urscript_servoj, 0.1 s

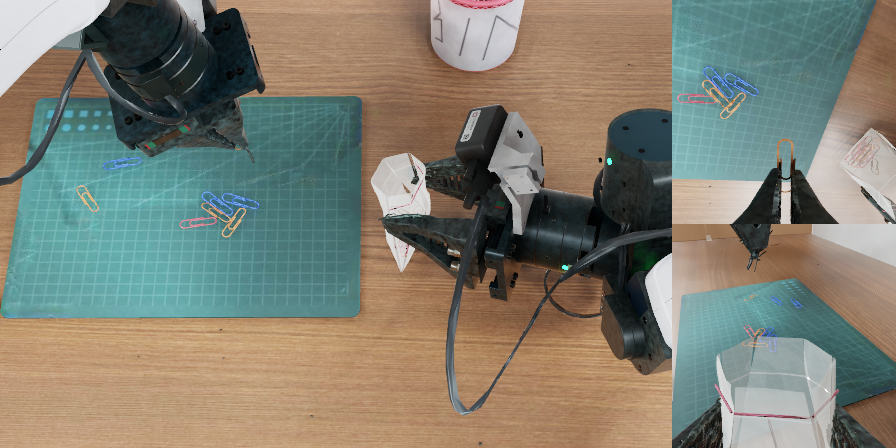R joints 13 123 40 63 -56 -15, 369 -16 70, 32 93 -19, 94 -33 -2, 48. L joints -14 111 92 -60 14 -32, 393 118 124, 12 -27 -96, 29 -91 29, 7. Camera -22 7 715, 50 5 -87, 4 -100 -3
servoj([0.2297, 2.1427, 0.7022, 1.1059, -0.9774, -0.2595]) # right
rq_move(124) # right
servoj([-0.2406, 1.9369, 1.5977, -1.0389, 0.2379, -0.5507]) # left
rq_move(237) # left

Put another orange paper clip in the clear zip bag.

rq_move(138) # right
servoj([-0.3018, 1.9474, 1.6652, -1.0830, 0.2914, -0.3773]) # left
rq_move(248) # left
